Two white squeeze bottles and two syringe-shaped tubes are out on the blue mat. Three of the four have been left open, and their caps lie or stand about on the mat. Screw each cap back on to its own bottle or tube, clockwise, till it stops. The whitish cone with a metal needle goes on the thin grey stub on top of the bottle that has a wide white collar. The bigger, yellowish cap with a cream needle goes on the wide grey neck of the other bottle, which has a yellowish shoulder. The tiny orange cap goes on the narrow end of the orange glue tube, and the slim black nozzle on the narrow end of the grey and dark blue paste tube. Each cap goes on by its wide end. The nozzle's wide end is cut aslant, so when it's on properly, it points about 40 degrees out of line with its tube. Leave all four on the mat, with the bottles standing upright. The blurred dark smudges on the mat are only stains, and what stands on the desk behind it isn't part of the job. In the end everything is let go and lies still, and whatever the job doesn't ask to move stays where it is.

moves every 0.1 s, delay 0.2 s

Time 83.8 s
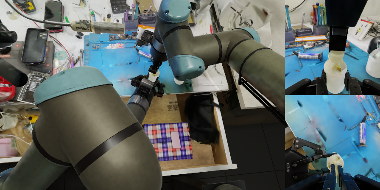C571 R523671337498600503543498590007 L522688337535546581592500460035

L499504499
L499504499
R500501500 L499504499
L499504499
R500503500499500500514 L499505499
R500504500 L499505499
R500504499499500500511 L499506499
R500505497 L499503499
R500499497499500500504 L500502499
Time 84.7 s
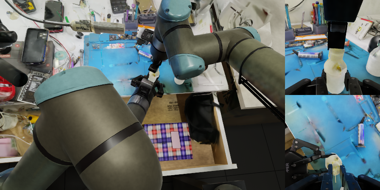C571 R523671337498600504543498590021 L522689337535547581592500460035

R500493497499500500505 L500502499
R501480496499500500505 L500502499500500500524
R502472496 L499501499500500500524
R504463492 L497498494500500500535
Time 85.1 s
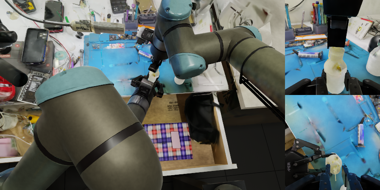C571 R523668337498600504543498590023 L522689336535547581592500460035

R506461489 L496494490500500500526
R508464486499501500508 L492486481500500500514
R508470486499501500508 L490480476
R506482489499501500508 L486471471500500500505
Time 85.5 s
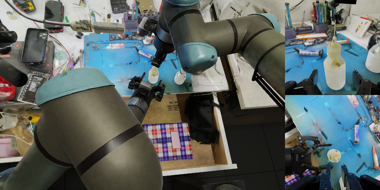C571 R524654335498600504543498590024 L521689333535547581592500460070

R504490492 L485467471
R502499496 L485466476501500500507
R501502497 L487469481
R500504498 L492478490
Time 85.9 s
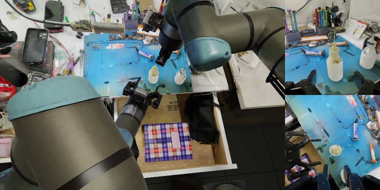C571 R526648332497600504544497590032 L515679323535548581592501460075

R500504498 L496486494
R500504498 L499495499
R500504498 L500497499
R500503498
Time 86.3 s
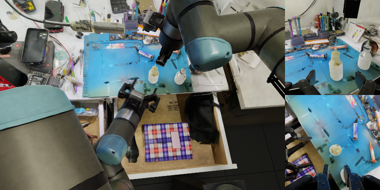C571 R526648332498600504544498590032 L513673320535547581592501460078

R500502498
R500501499 L500498501
L500498501
hold
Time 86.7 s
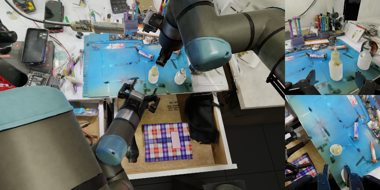C571 R526649332498600503544498590032 L513673320535547581592501460078

hold
hold
hold
hold
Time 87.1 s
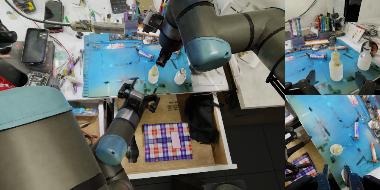C571 R526649331498600503544498590032 L513673320535547581592501460078

hold
hold
hold
hold
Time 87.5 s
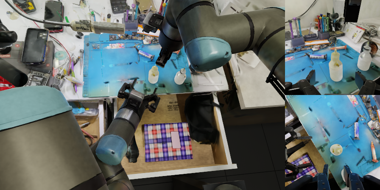C571 R526649332498600503544498590032 L513673320535547581592501460078

hold
hold
hold
hold
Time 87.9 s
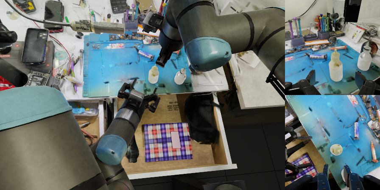C571 R526648332498600503544498590032 L513673320535547581592501460078

done
